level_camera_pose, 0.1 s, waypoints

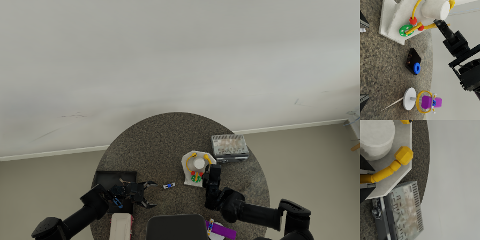R 164 1240 405, 9 55 83, 99 3 -12, 12. L -102 1271 276, 93 37 1, 0 3 -100, 87. Camera 1388, 1 88 48, 100 -1 0
R541810351509555583599503488012 L474818319593537501500503400087

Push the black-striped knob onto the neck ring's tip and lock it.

R541812351508555583599503488000 L474818319593536503502501400087
